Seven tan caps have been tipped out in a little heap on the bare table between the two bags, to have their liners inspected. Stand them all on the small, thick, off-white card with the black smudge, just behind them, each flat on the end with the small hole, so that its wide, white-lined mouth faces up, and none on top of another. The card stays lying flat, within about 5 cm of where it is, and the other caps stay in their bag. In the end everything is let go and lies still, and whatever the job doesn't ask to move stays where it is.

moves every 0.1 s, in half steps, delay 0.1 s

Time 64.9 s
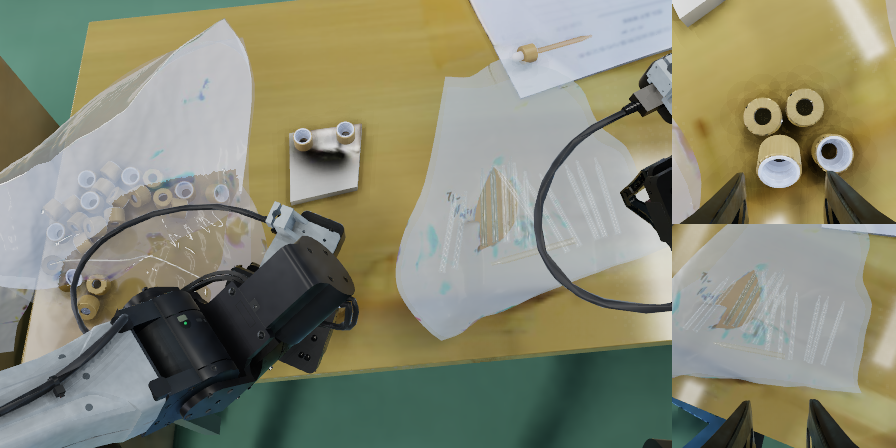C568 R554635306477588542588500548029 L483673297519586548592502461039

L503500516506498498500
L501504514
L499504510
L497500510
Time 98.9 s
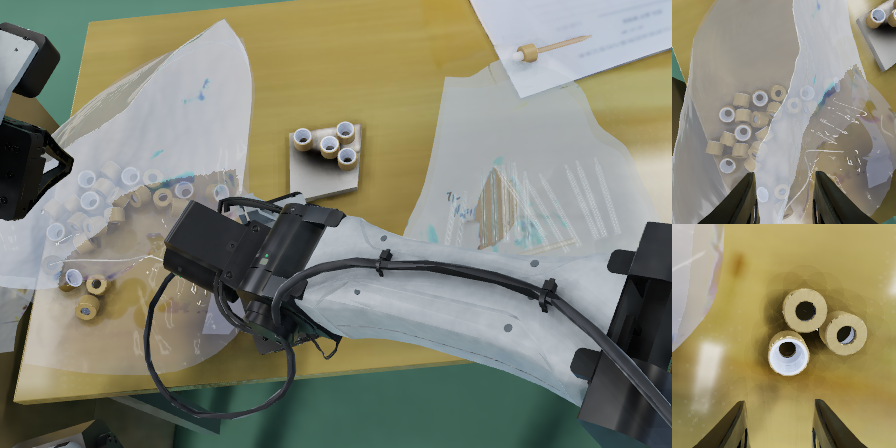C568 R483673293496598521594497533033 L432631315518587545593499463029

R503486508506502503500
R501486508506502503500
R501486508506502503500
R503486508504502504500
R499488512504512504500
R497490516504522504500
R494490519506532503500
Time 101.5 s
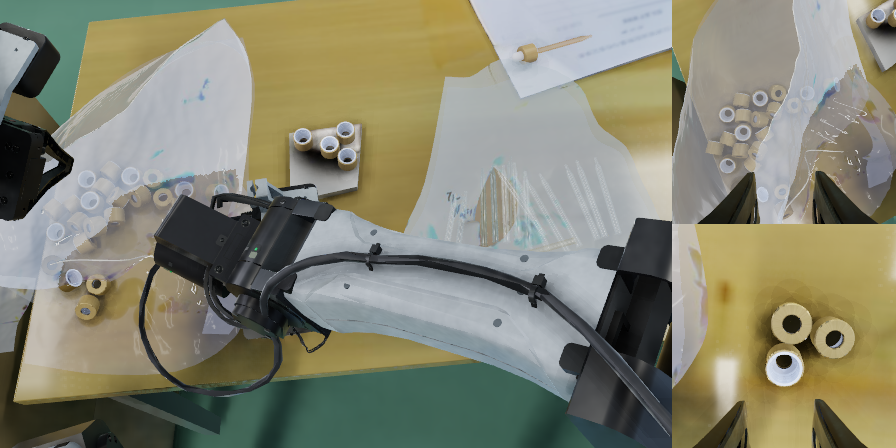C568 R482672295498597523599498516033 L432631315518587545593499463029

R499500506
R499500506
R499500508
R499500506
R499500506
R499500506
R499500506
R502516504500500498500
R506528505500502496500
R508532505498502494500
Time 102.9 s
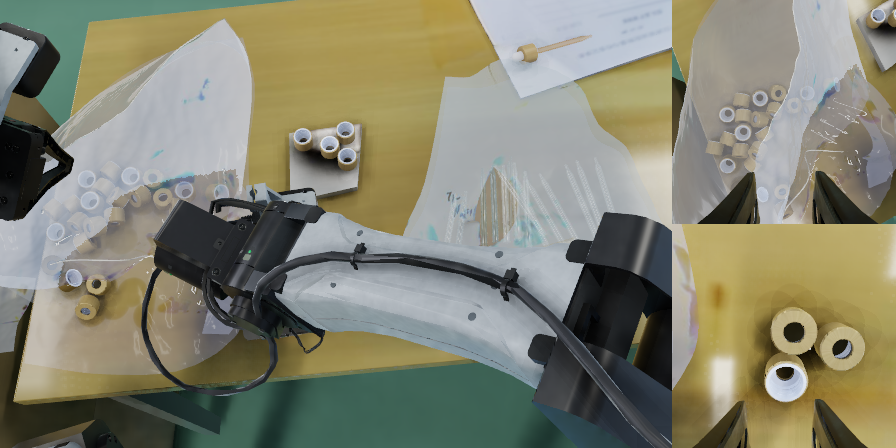C568 R482675295500597523599497516033 L432631315518587545593499463029

R503522508502500502500
R503520508
R504520506
R505518508
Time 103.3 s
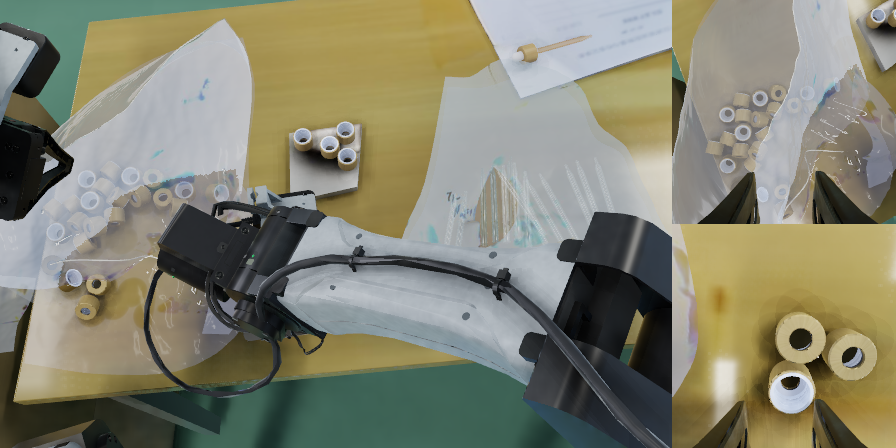C568 R481677296498597524599498515033 L432631315518587545593499463029

R507516509
R507516513
R509514515
R507512515
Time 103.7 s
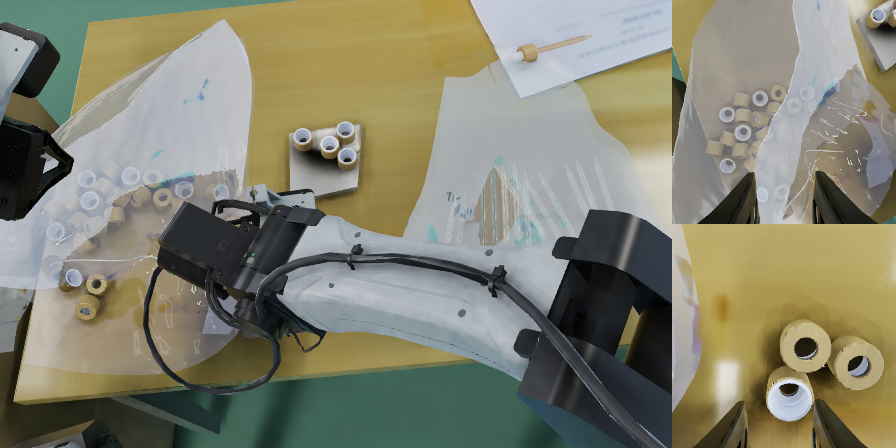C568 R481678297498597524599499515033 L432631315518587545593499463029

R503508514
R501506510
R501504508
R499504508
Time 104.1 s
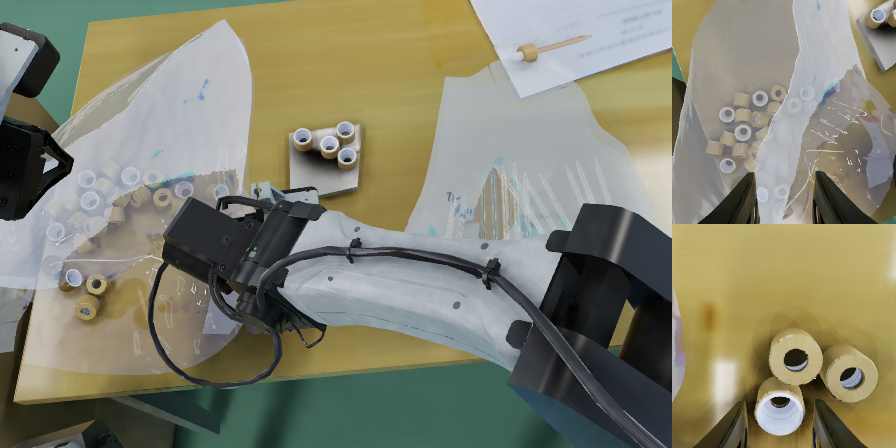C568 R482679297499597524599497515033 L432631315518587545593499463029

R499502508
R499504508
R499502508
R499502508
R499502508
R499502508
R499502508
R499502508
R499502506
R498500502
R498498502
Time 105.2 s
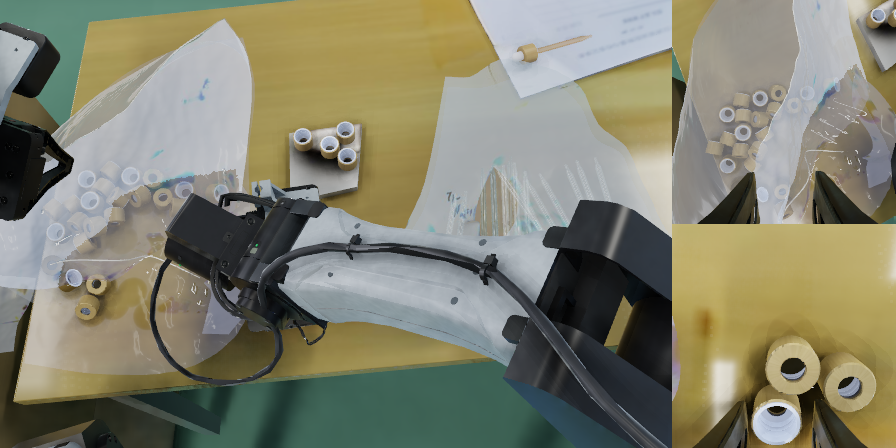C568 R482679298499597524599497515033 L432631315518587545593499463029

hold
hold
R498498500500500500480
R498498500500500500480
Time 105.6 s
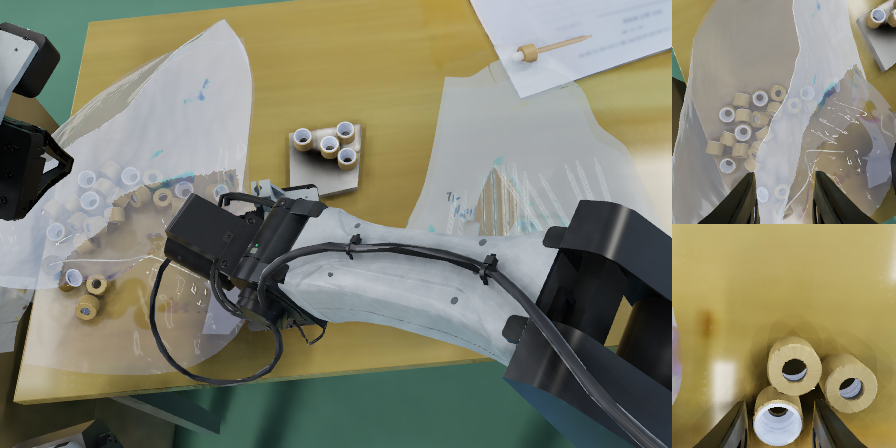C568 R482679298499597524599497515033 L432631315518587545593499463029

R498498500500500500489
R500500500500500500493
R500500500500500500493
R500500500500500500493
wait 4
R500490498
R500478496
R501462494
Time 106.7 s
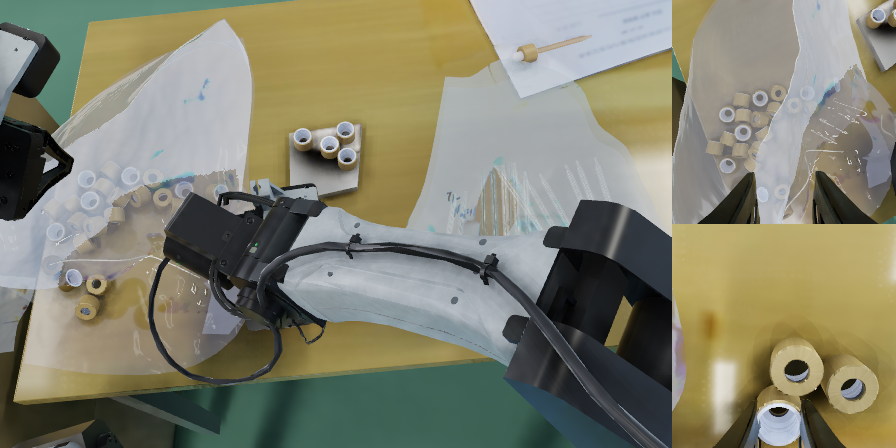C568 R481679298499597524599498515021 L432631315518587545593499463029

R503448492
R506442503500496500490
R506436518500490502490
R508440547500480502490
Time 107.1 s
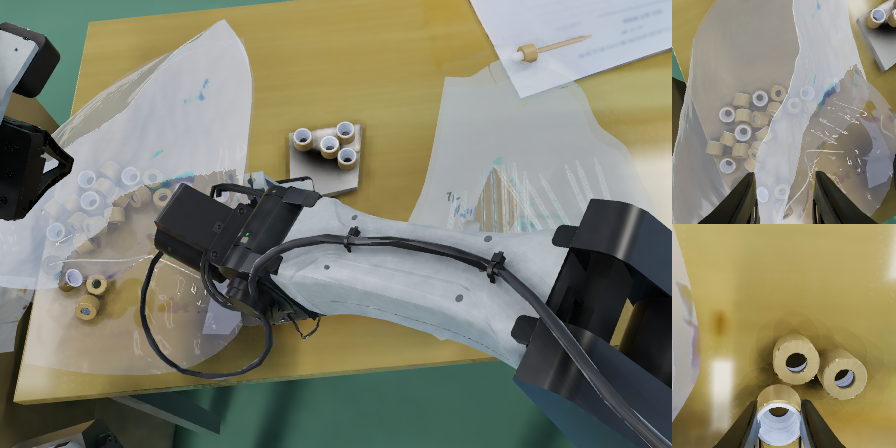C568 R481675299500597523599496516021 L432631315518587545593499463029

R512450569498474502490
R509464559496472502490
R507476556494468502490
R503488554494462499490
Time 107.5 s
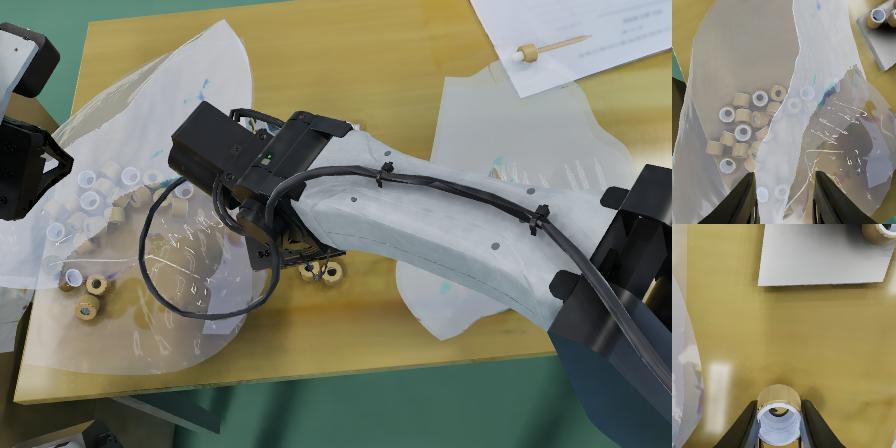C568 R483668311497597525597497523021 L432631315518587545593499463029

R501496556494460499490
R501500558494464501490
R500502546494466501490
R495502537494468501490
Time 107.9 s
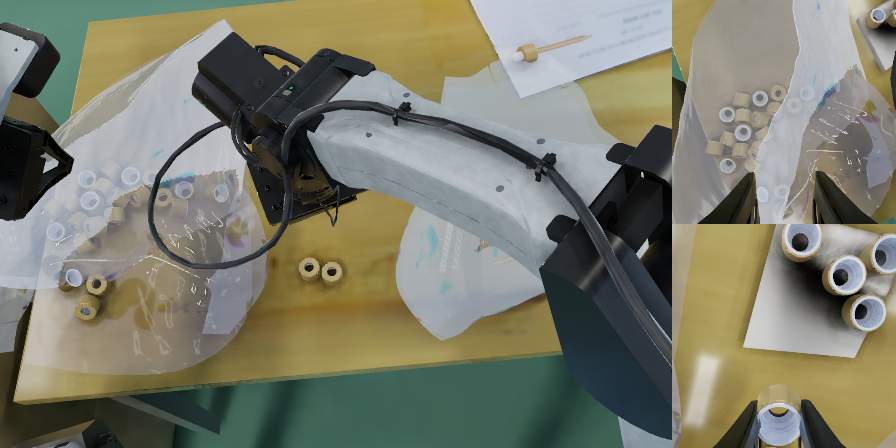C568 R484667323494597524593497537021 L432631315518587545593499463029

R492502527496472502490
R491500517496478502490
R493504511496484502490
R489504511496488504490
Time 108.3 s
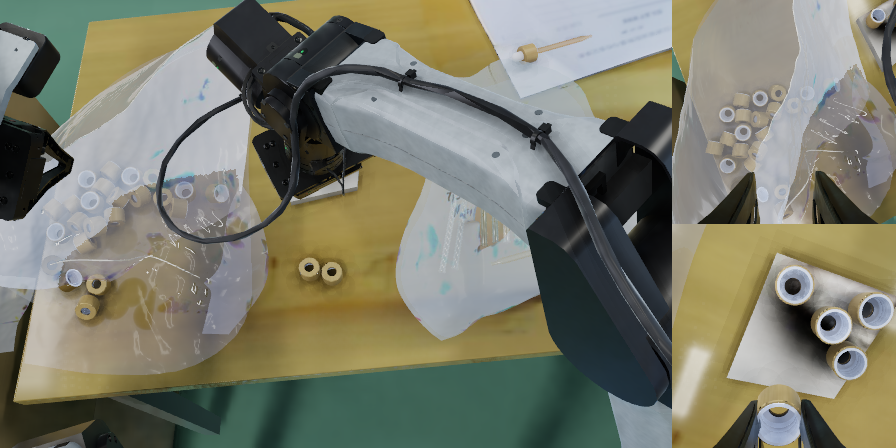C568 R485667329492597523588496547021 L432631315518587545593499463029

R491508509496490504490
R491508509496490504490
R489506509496492504490
R487506507496494504490
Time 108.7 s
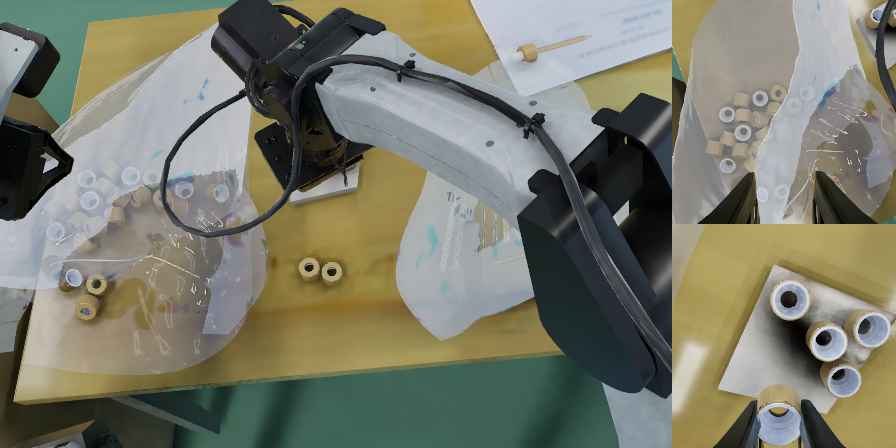C568 R485668331492597522586496550021 L432631315518587545593499463029

R486508505497496506490
R488508499496496504490
R490506497497498506490
R490502497499498506490
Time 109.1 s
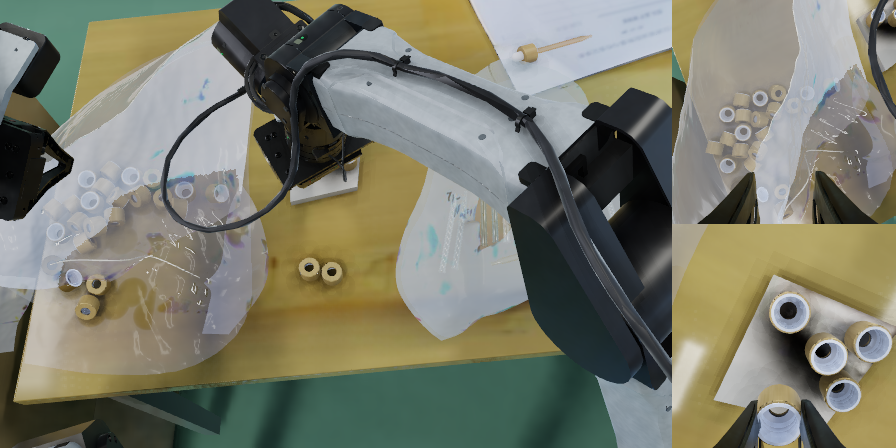C568 R484669332492597522586496552021 L432631315518587545593499463029

R488500497499498506490
R490502497499498506490
R490502495496498504490
R492502495496498504490
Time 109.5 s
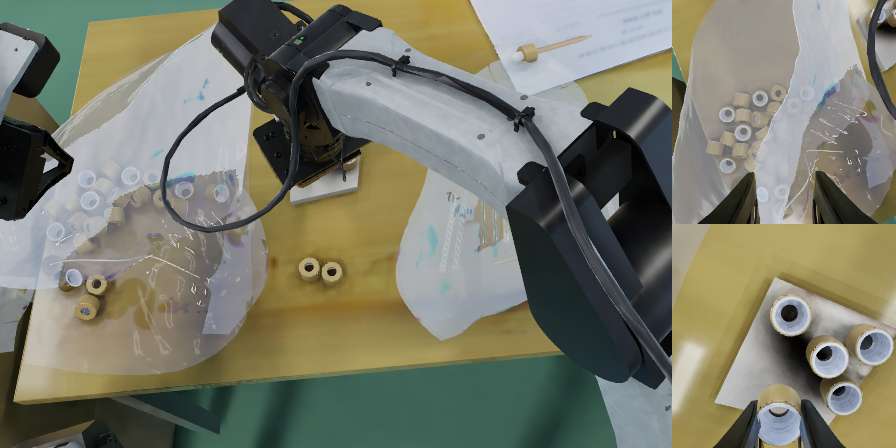C568 R484669332491597522585496552021 L432631315518587545593499463029

R492502495496498504490
R492500495496498504490
R492500495496498504490
R492500495496498504490
R492500495496498504490
R492500495496498504490
R492500495
R494502497
R496502498
hold
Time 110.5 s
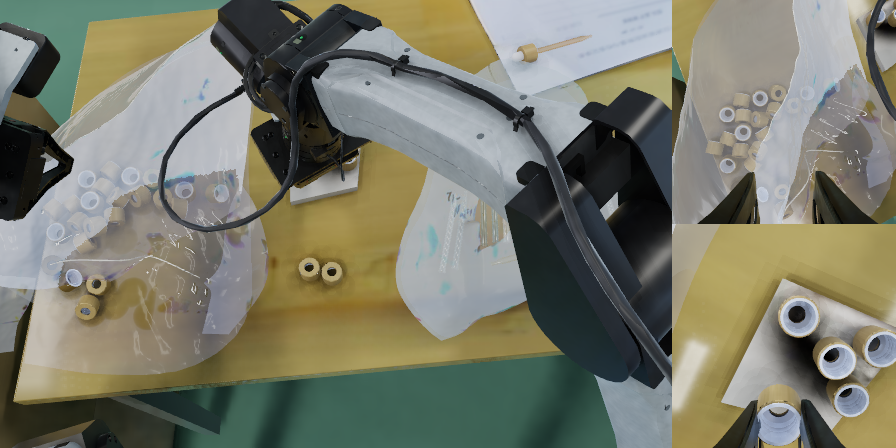C568 R483669332490597521585498552021 L432631315518587545593499463029

hold
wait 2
R495508506
R491516515498500500490
R493516513
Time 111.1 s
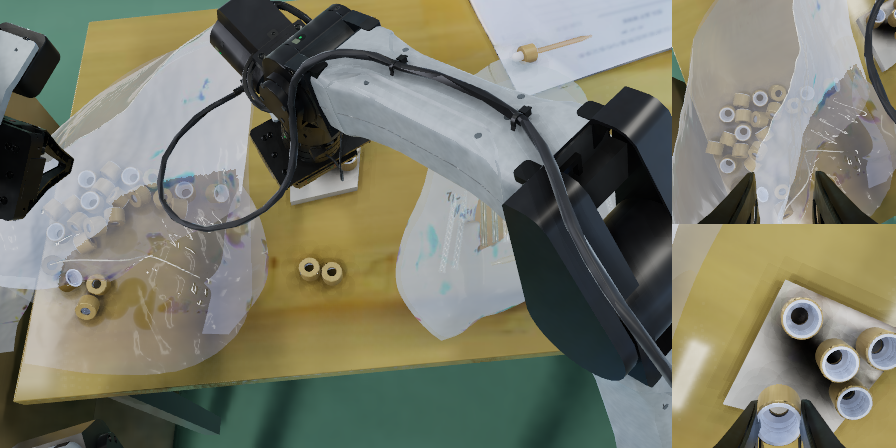C568 R483670332490597520585498552021 L432631315518587545593499463029

R495518510
R499516508498502498490
R497510506
R497512506
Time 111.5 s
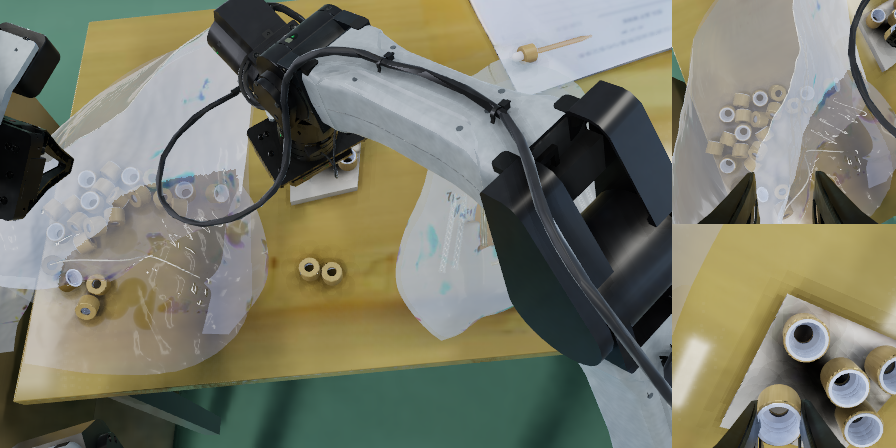C568 R481673334490598519585498553021 L432631315518587545593499463029

R500514504
R500510504
R499512506
R499512506500500500490
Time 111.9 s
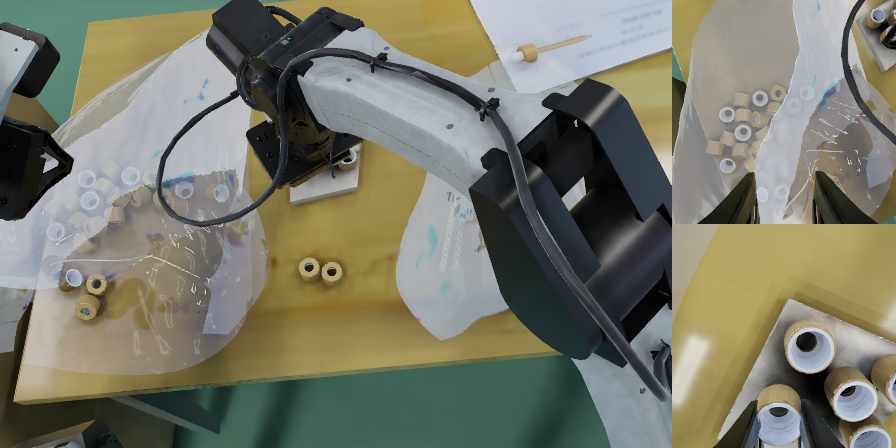C568 R481675334491598518585498553021 L432631315518587545593499463029

R497512508
R497510508
R497506508
R499502506
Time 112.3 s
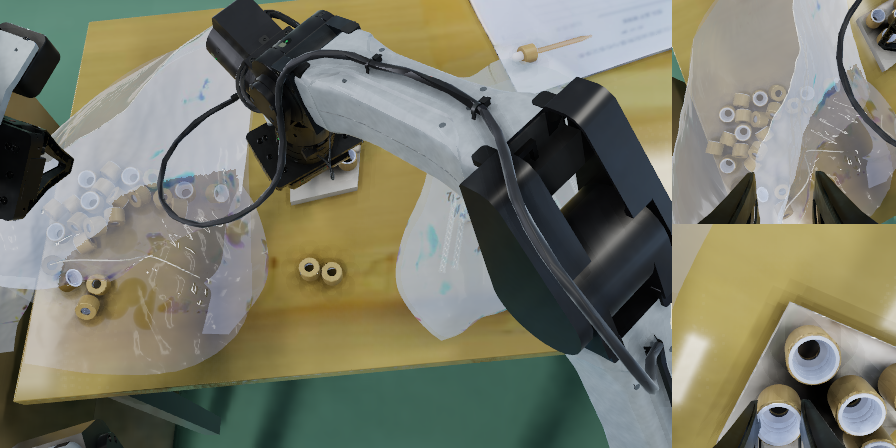C568 R481677335491598518585498553021 L432631315518587545593499463029

R498502504
R498502504
R500502504
R500502504
R500502504
R500502504
R500502504
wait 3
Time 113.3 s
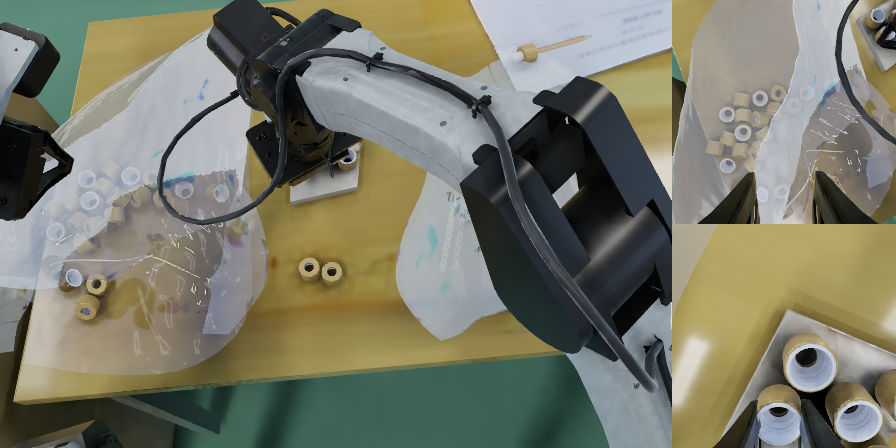C568 R481676336491598519585498553021 L432631315518587545593499463029

R500504498
R502504498
hold
hold
hold
R502502496
hold
hold
hold
R502502496
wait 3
R502502498498500500514
R502502498498500500508
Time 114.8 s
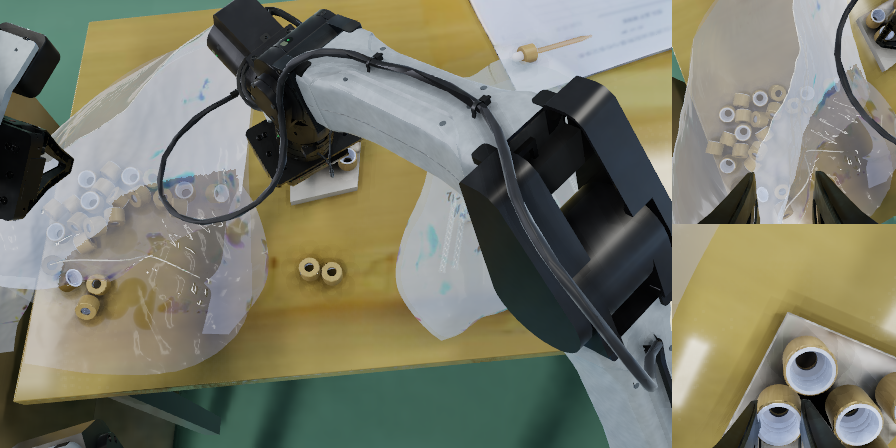C568 R481677336490598519585498553022 L432631315518587545593499463029

R502502498500500500505
hold
hold
R498496502
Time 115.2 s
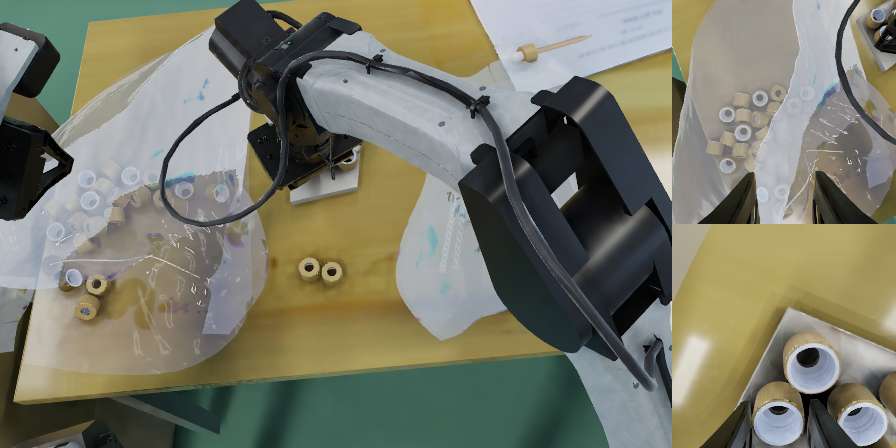C568 R481677335491598518585498553029 L432631315518587545593499463029

R498494502
R498494502
R498494502
R498494502
R498494502
R500482500
R500470500
R502450498
R502432496
R504426480504490506500
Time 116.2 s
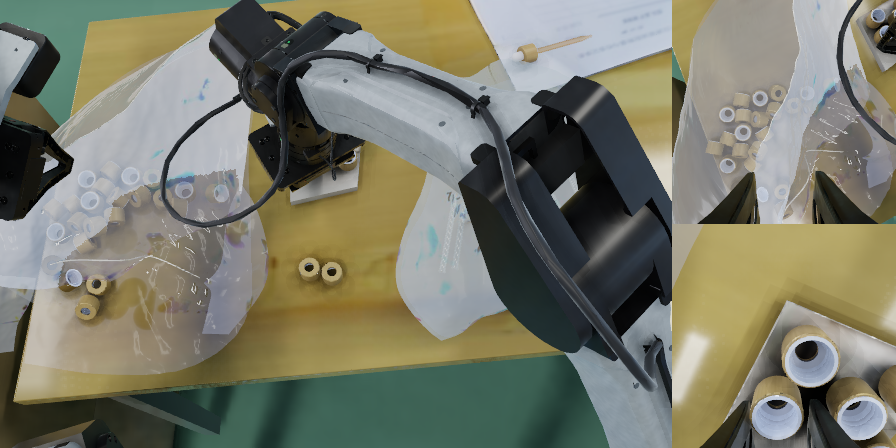C568 R482677335492598517585498553029 L432631315518587545593499463029

R507426463507480511500
R516438432512462519500
R517450416514450525500
R512462407521438530500
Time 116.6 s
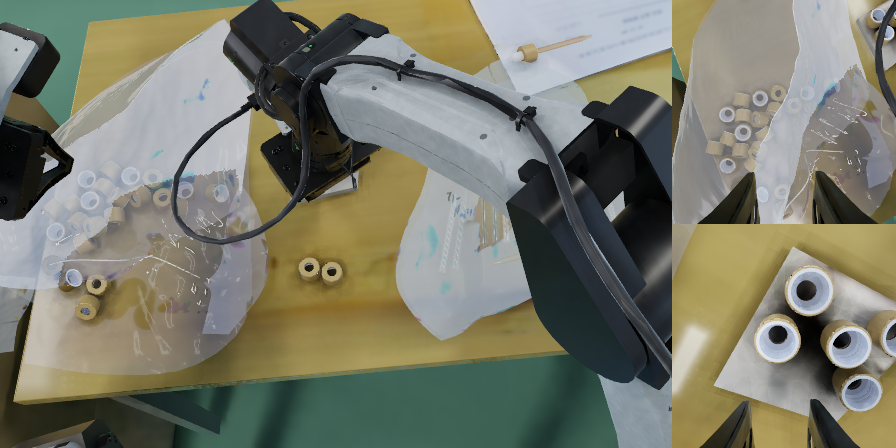C568 R487672327488598516580500560029 L432631315518587545593499463029

R500466406527430536500
R491468412531428537500
R485470421531430537500
R474474448529444534500
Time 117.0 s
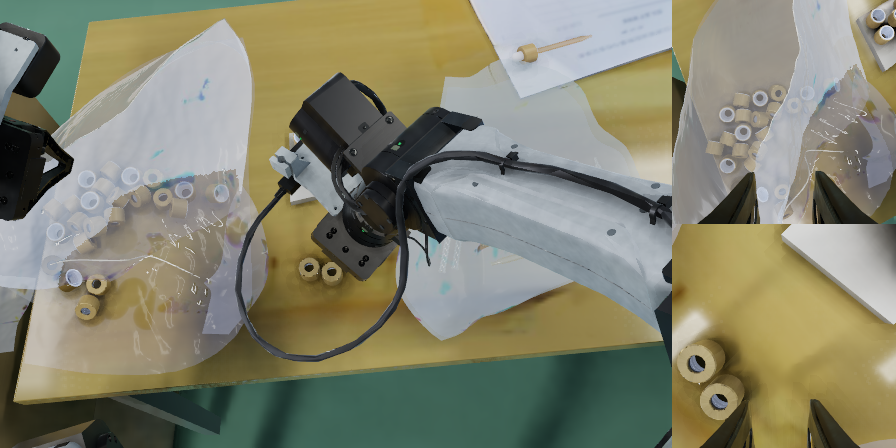C568 R494673311476596515561504579029 L432631315518587545593499463029

R471482464527454530500
R467484485520470522500
R468486497513482517500
R468478505511488515500
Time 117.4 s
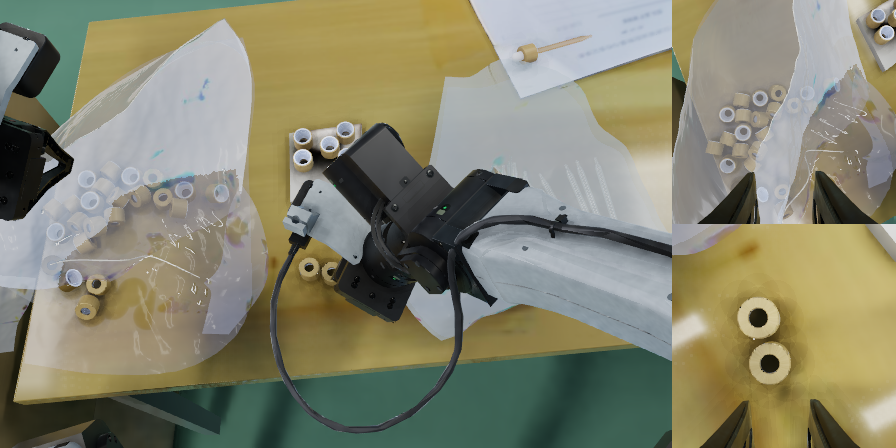C568 R495674302462591516541501591029 L432631315518587545593499463029

R474478504509492513500
R480482500507494509500
R486484497505496508500
R486484497503496508500
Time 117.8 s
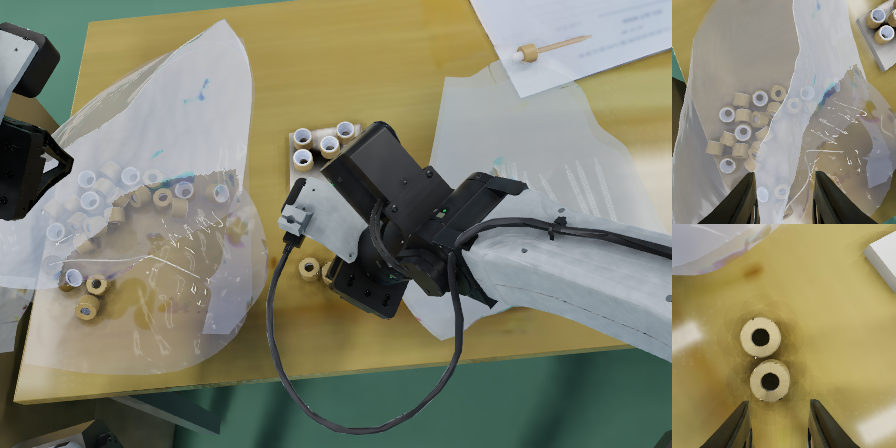C568 R493673303459589518539500592029 L432631315518587545593499463029

R488484497502496506500
R488484497502496506500
R488484497502496506500
R488484497502496506500
R488484497502496506500
R488484497502496506500
R490484499502498506500
